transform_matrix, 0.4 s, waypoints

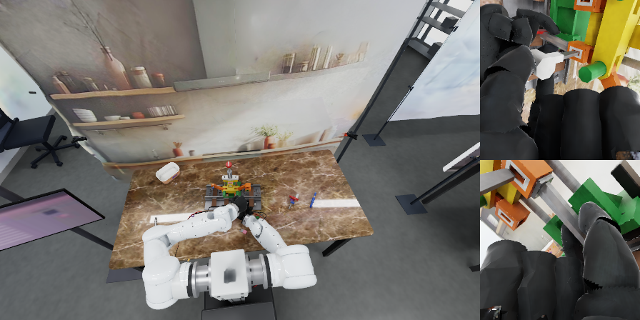R 490 -43 99, 99 -13 -5, -13 -99 -3, 11, tips 16 -132 202, 20 -151 184, -24 -127 100, -12 -128 91, 9 -120 81. L 401 -45 175, 33 23 -92, 68 -73 6, 17, tips -18 131 201, -11 150 191, -28 125 101, -16 123 93, 2 118 87. Camera -116 -40 1262, 62 -4 -79, -9 -100 -2
right matrix: 0.042 -0.127 0.991 0.490 -0.040 -0.991 -0.126 -0.043 0.998 -0.034 -0.046 0.099; gripper: 0.011; thumb: 0.016 -0.132 0.202; index: 0.020 -0.151 0.184; middle: -0.024 -0.127 0.100; ring: -0.012 -0.128 0.091; little: 0.009 -0.120 0.081
left matrix: 0.655 0.681 0.326 0.401 0.645 -0.730 0.228 -0.045 0.393 0.061 -0.917 0.175; gripper: 0.017; thumb: -0.018 0.131 0.201; index: -0.011 0.150 0.191; middle: -0.028 0.125 0.101; ring: -0.016 0.123 0.093; little: 0.002 0.118 0.087

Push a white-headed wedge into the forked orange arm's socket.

right matrix: 0.033 -0.134 0.990 0.490 -0.049 -0.990 -0.133 -0.043 0.998 -0.045 -0.039 0.101; gripper: 0.000; thumb: 0.016 -0.133 0.202; index: 0.020 -0.152 0.184
left matrix: 0.656 0.682 0.324 0.403 0.645 -0.729 0.230 -0.045 0.393 0.058 -0.918 0.173; gripper: 0.000; thumb: -0.019 0.130 0.201
